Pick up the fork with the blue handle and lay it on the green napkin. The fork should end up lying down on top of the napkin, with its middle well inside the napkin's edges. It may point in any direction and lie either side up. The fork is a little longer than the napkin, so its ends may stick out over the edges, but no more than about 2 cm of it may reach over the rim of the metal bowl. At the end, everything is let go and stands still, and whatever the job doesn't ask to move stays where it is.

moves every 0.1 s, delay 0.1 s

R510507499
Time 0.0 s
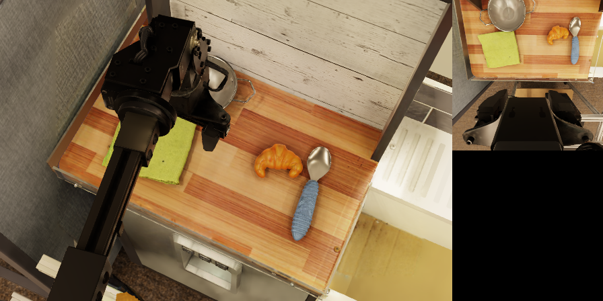C568 R488663325500600498409500541056

R517512497501497500500
R531522495501497500500
R539532493499497500500
R543539492499498501500
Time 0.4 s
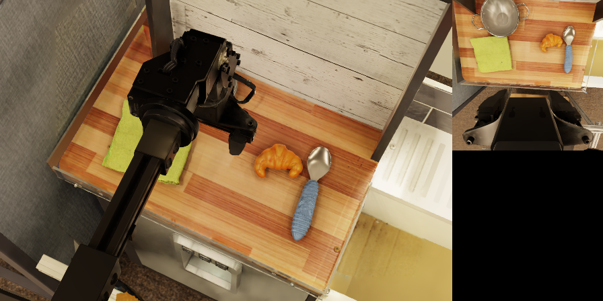C568 R499670324501600502407500536056

R543542491499498501500
R540545491498499501500
R537547492499498501500
R530546493499497501500
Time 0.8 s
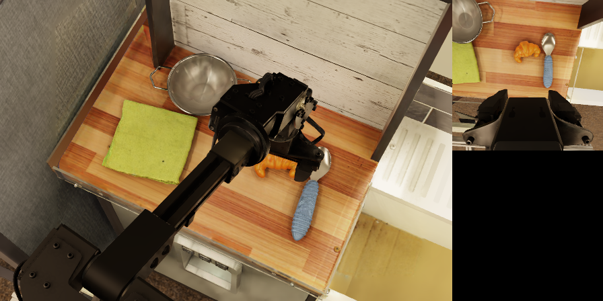C568 R516687323502600502405501531056

R524545494499498501500
R514537496498497501500
R507530496498497501500
R503518498
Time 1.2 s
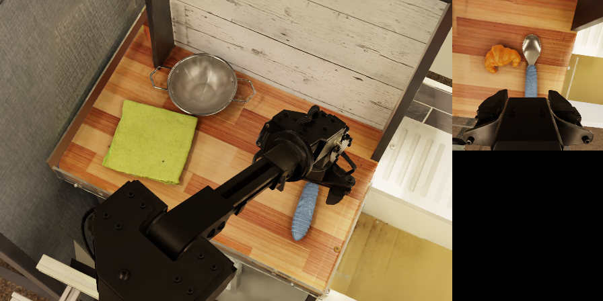C568 R524702322502600502404501529056

R501511499
R500504500
R499502500
hold
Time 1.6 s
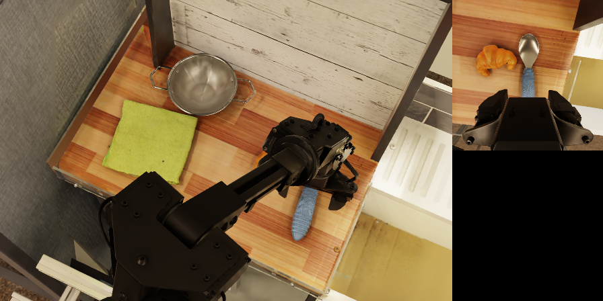C568 R525705321501600501404501529056

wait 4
R498505498500500500500
R498509494500501500500
R498516494500501500494
R500520496500501500494
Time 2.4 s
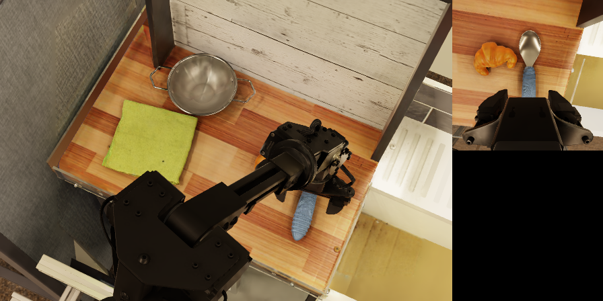C568 R524707320502600502404501529055

R499519497499501501492
R499514498499501501495
R500509498499501501492
R500505499500501500494
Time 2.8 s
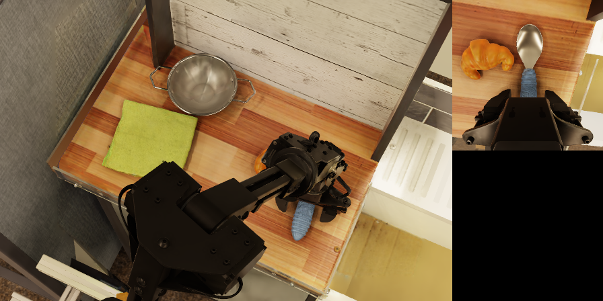C568 R524714319501600501404501529046

R500502500500501500460
R500500500500501500460
R500500499500501500473
R500500500500501500478
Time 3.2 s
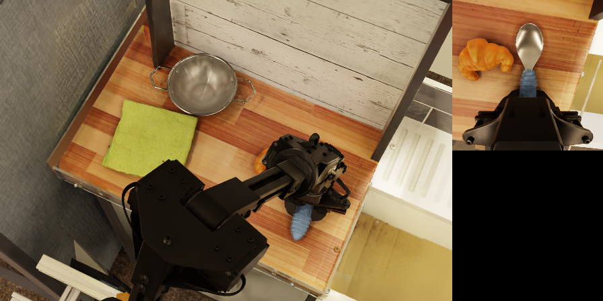C568 R524715320501600501404501529023

R501500499500501500478
R500500500500500500478
R501497499
R503492500
R506486499
R510482499
R508480498
R507477503
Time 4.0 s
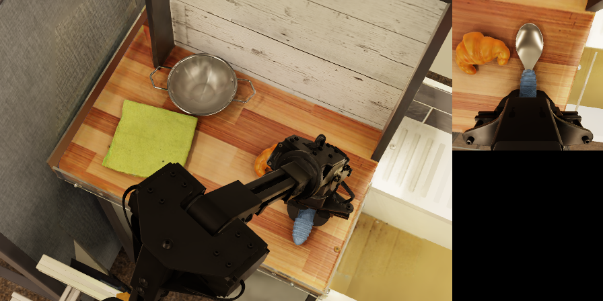C568 R525712317499600499405500530023

R504481502
R503484503
R502489502
R502493502
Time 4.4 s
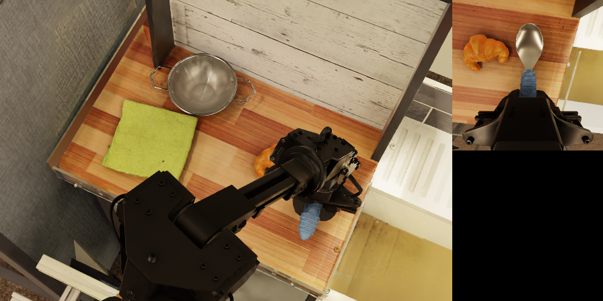C568 R526707318500600499405500530023

R501495502
R502495502
R501497502
hold
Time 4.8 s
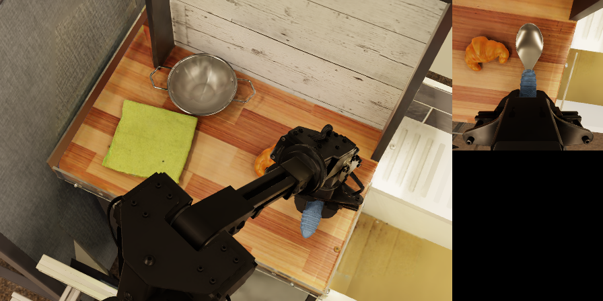C568 R526706318500600500404500529023

hold
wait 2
R491497499500497500490
R481494498500493500490
R468492501500490500490
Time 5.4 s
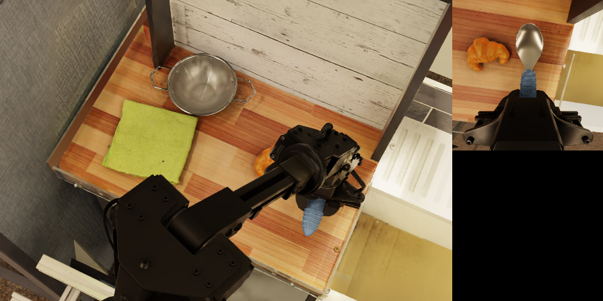C568 R526704318502600501404501528023

R457494502499487501490
R451495509500485500490
R450496512500486500490
R451497515500486500490
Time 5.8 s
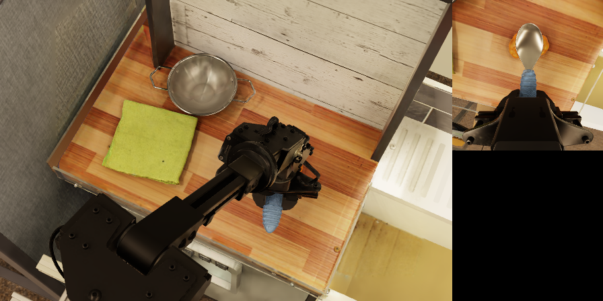C568 R511701319501600500401501511023

R451499516500486500490
R452502518500486500490
R453504519499486500490
R455507522499486500490
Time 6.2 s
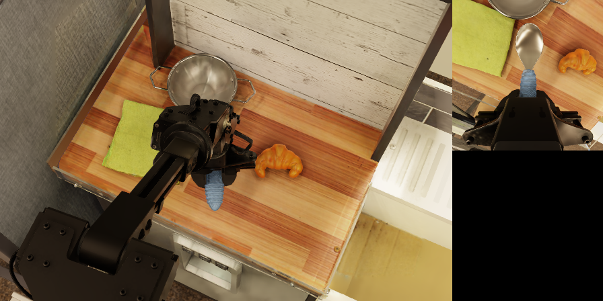C568 R493700326500600501400500492023

R457510524499485500490
R466517525500486500490
R472523523500486500490
R484525515499489500490
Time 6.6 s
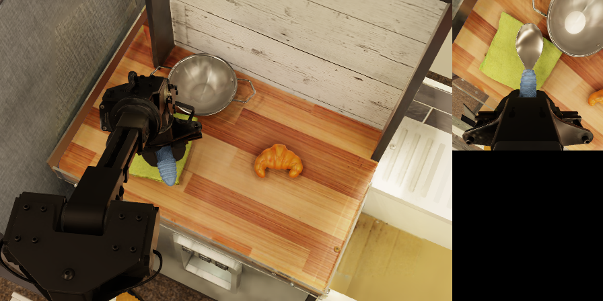C568 R478704335500600501404500474023

R491524508499491500490
R497517503500494499490
R498511501500496499490
R498506501
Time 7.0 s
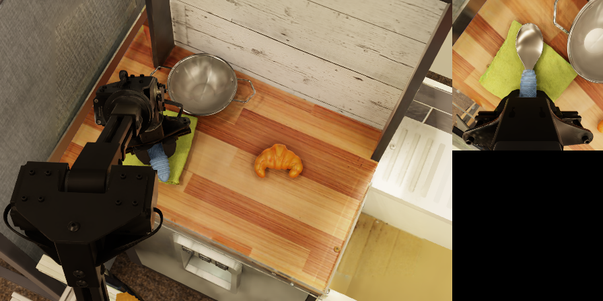C568 R475710337500600500406500465023

R497504501
R498503501
R498503501
R498503501
R498503501
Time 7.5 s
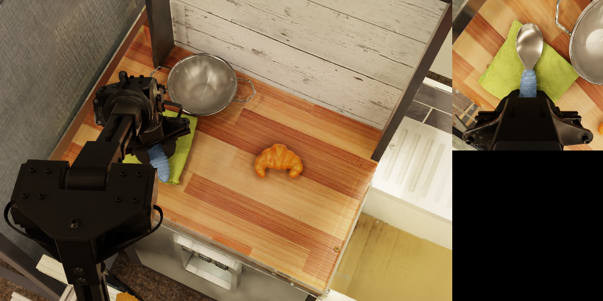C568 R475711337500600500406500465023

R499502501
hold
hold
hold
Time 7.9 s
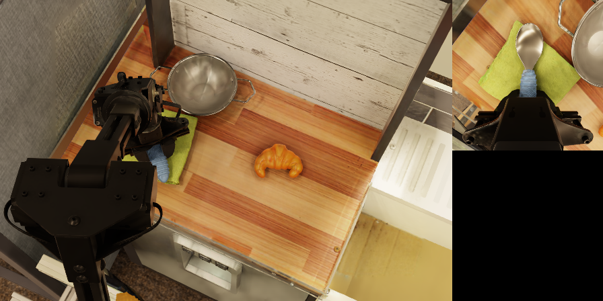C568 R475712338500600500407500464023

hold
R500500500500500500514
R500501500500500500509
R500500500500500500507
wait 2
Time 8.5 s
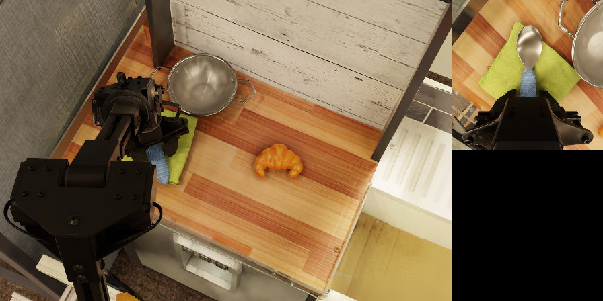C568 R475712338500600500407500464032

hold
R500492499
R500484499
R500473499500500500507
R500463501501500500507
R499462501501500500514
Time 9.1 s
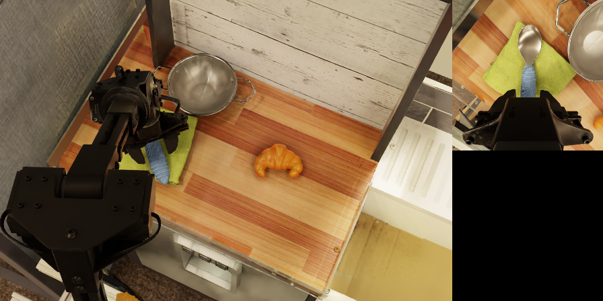C568 R475704338501600499407500463037

R499465500501500501511
R499475500501500501514
R499482500501500501509
R500490499500501500505
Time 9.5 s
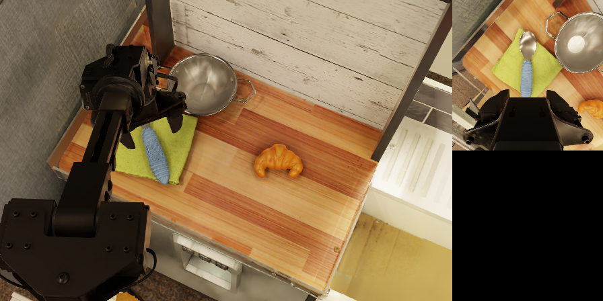C568 R475695338501600500407501462053

R500495498
R500498498
R499498498
R499498498
R499498497
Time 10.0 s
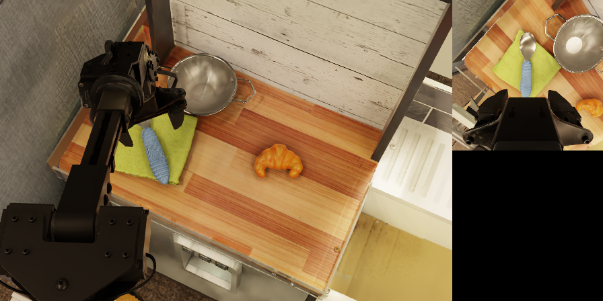C568 R475693338501600501408502462055

R500499498
hold
hold
hold
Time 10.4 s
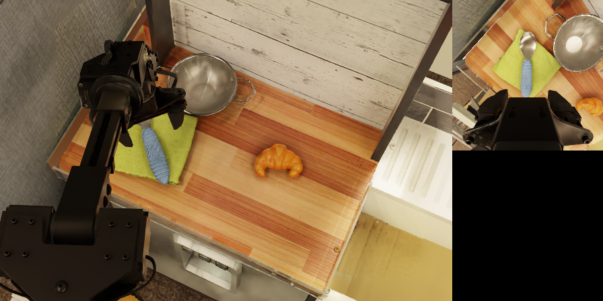C568 R475693338501600501408501462055

hold
hold
hold
hold
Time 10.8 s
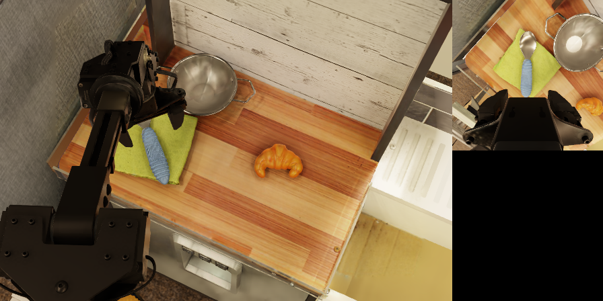C568 R475693338501600500408501462055

hold
hold
hold
hold
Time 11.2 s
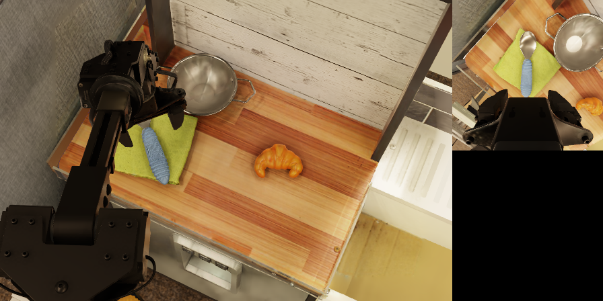C568 R475693338501600500408501462055

hold
hold
hold
hold
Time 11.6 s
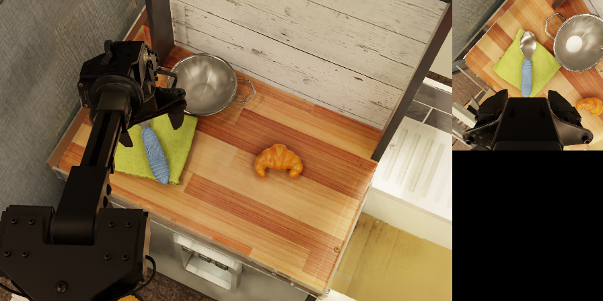C568 R475693338501600500408501462055

done
